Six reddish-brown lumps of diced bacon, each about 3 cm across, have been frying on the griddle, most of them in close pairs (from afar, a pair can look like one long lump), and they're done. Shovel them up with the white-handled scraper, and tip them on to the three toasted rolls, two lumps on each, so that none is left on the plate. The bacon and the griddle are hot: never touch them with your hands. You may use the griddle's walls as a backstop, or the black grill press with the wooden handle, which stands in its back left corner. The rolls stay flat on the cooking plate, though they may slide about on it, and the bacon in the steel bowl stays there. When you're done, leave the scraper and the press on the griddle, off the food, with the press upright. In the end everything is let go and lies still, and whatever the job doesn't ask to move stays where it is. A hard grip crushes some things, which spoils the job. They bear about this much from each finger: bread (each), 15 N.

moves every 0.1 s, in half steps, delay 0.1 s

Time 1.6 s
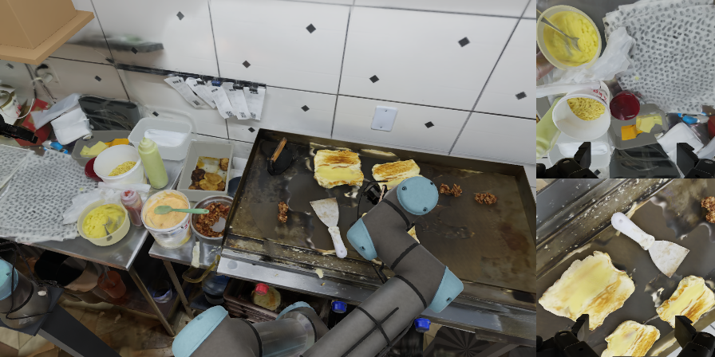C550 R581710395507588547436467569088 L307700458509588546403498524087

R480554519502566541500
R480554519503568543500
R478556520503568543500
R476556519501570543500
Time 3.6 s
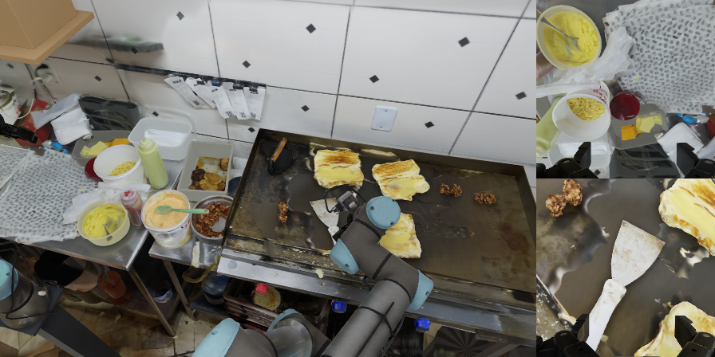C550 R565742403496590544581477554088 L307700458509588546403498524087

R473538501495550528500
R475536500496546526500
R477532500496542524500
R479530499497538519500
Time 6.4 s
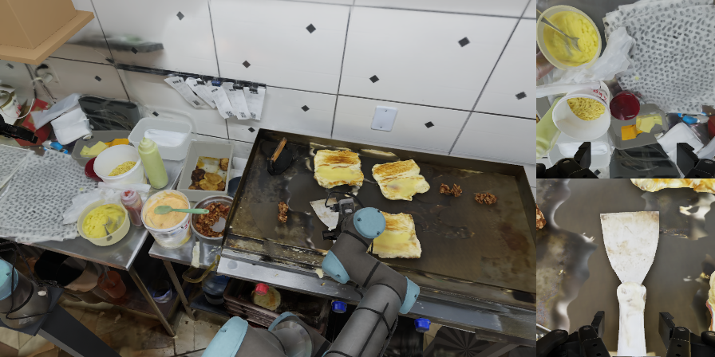C550 R558756403493591542599500516060 L307700458509588546403498524087

R502510501
R500510500
R500508500
R500508500
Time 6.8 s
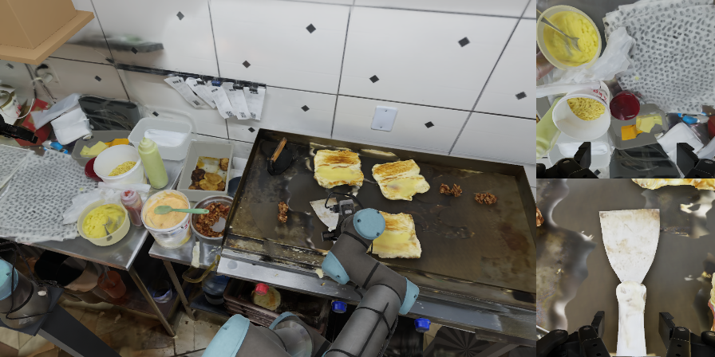C550 R558758403493591542599500516060 L307700458509588546403498524087

R500506500
R500508500
R500508500
R500508500
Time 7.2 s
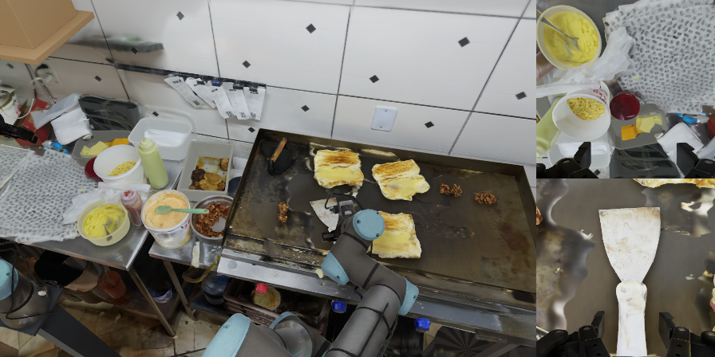C550 R558759403493591542599500516060 L307700458509588546403498524087

R500508500
R502508500
R502506500
R502504500
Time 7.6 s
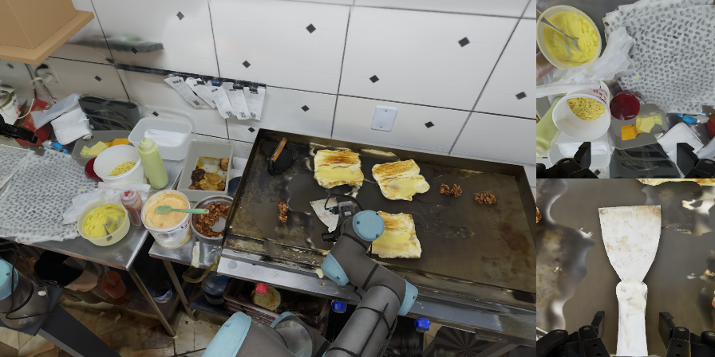C550 R558760403493591542599500516060 L307700458509588546403498524087

hold
hold
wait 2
R500500502500500500460
R499500502500500500460
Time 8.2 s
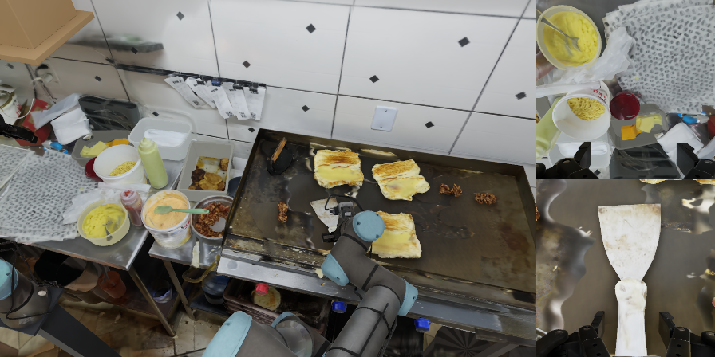C550 R558760403493591542599500516060 L307700458509588546403498524087

R498500500500500500460
hold
R498498500500500500460
R500500500500500500464
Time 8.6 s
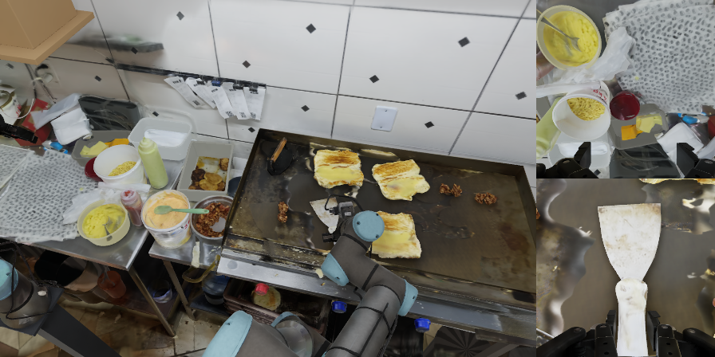C550 R558760403493591542599500516036 L307700458509588546403498524087

R500500500500500500464
R500500500500500500464
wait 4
R500490500
R500482500
R500470500
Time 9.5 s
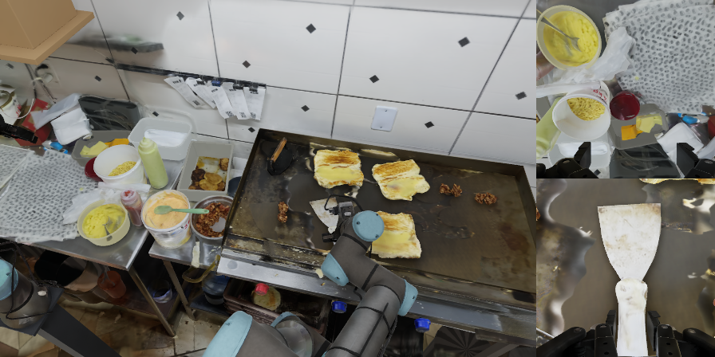C550 R558760403493591542599500516036 L307700458509588546403498524087

R502462500
R502464500
R502466500
R500476500
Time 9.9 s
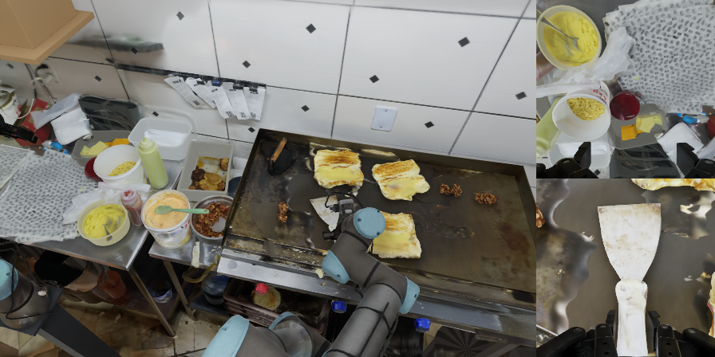C550 R558756403493591541599500516036 L307700458509588546403498524087

R500484502
R500490502
R500494502
hold
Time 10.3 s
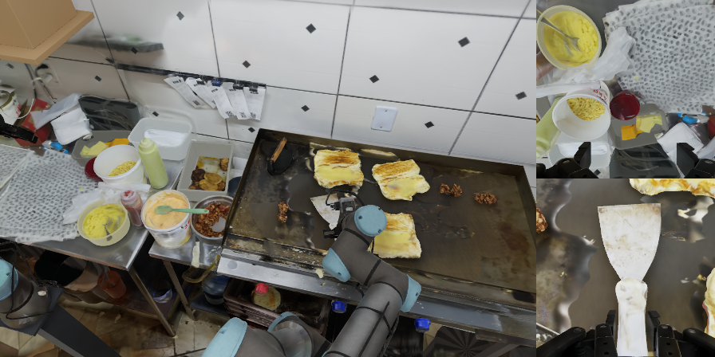C550 R558754403493591541599500516036 L307700458509588546403498524087

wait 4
R500500500500498498490
R503498503497490497490
R507494511492478494490
R511492518487462491490
R515488525483446490490
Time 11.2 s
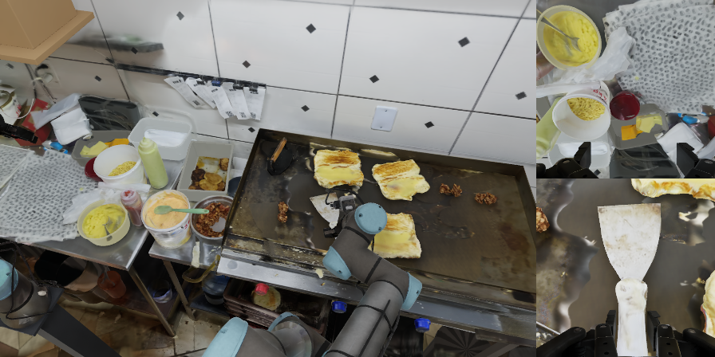C550 R559753404493591540598499519036 L307700458509588546403498524087

R519486532480432486490
R520484536478420487490
R521484542476410487490
R521486544475404490490
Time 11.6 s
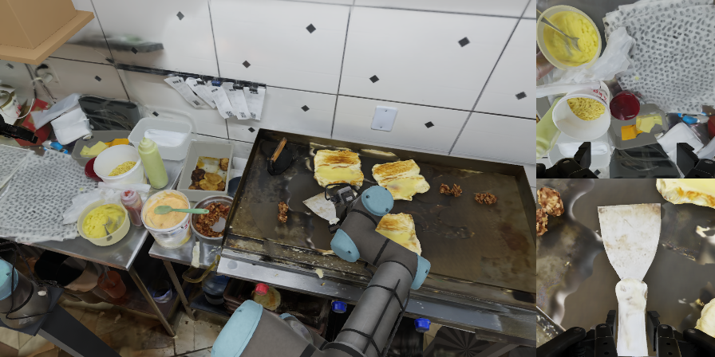C550 R561751407489595531590496544036 L307700458509588546403498524087

R520488545476400494490
R520490545476398496490
R517492543479402499490
R514494540482408502490
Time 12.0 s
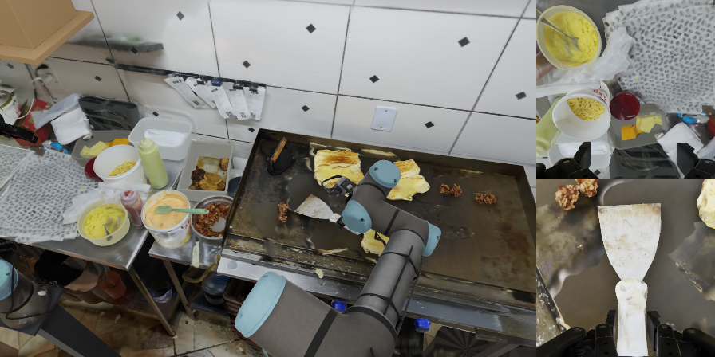C550 R563749413483597515565500576036 L307700458509588546403498524087

R511496534484420504490
R509498529487434505490
R505500521491450504490
R503502514493468504490
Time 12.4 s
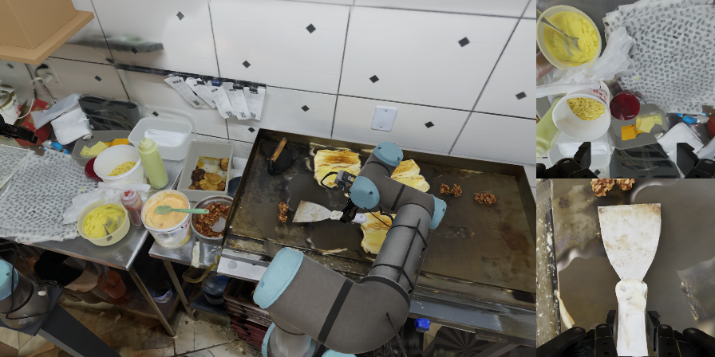C550 R565749417479598502535506594036 L307700458509588546403498524087

R502502508497480503490
R501502504498490500490
hold
hold
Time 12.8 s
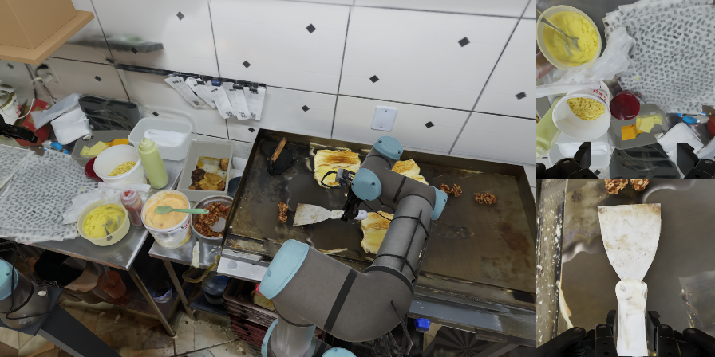C550 R565748418478598497525508597036 L307700458509588546403498524087

hold
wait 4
R494510501
R490518502
R481522505
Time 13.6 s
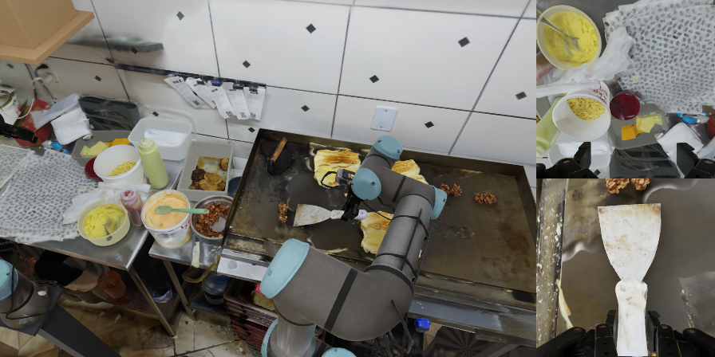C550 R565749419478598497524508597036 L307700458509588546403498524087

R472524505
R467522506
R463518507500500502490
R459514508
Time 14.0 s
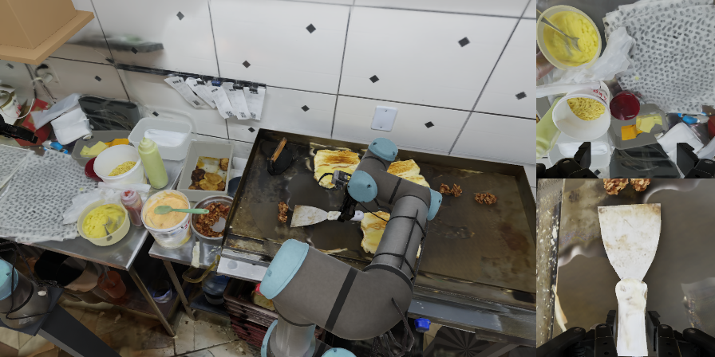C550 R562751419478598497524508597036 L307700458509588546403498524087

R455510509499500504490
R453508510
R455508509
R455506509
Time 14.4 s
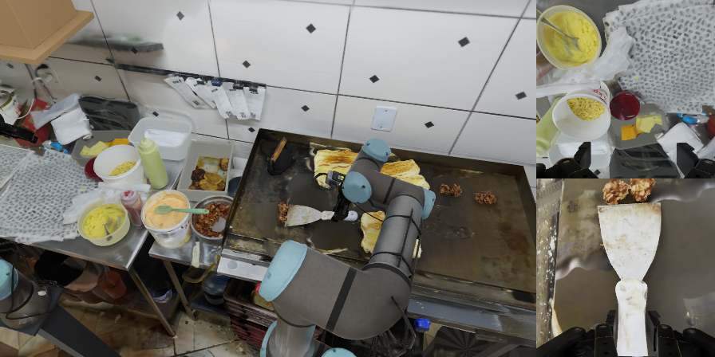C550 R557753420477597497524509597036 L307700458509588546403498524087

R455506509501500504490
R453506510
R457506509
R455506509
